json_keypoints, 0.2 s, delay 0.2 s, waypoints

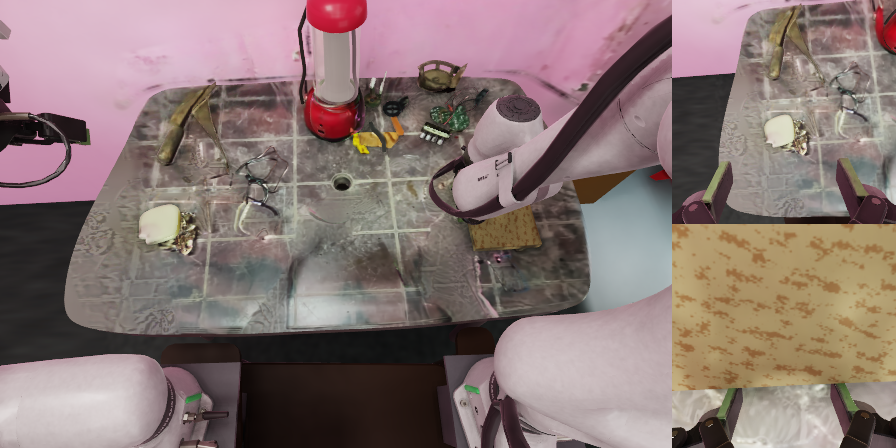R 424 -312 10, 1 0 -100, -100 -5 -1, 80. L 349 383 397, 50 1 -87, -1 -100 -1, 91. Camera -4 -10 849, 42 -1 -91, -3 -100 -1
{"right": {"points": [422.5, -312.2, 129.5, 473.8, -309.7, 10.1, 373.7, -314.9, 9.0]}, "left": {"points": [290.0, 382.4, 501.5, 348.7, 327.7, 396.6, 350.1, 438.4, 398.0]}}

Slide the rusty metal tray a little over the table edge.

{"right": {"points": [430.3, -393.7, 127.5, 481.1, -392.7, 7.7, 380.3, -394.0, 7.3]}}
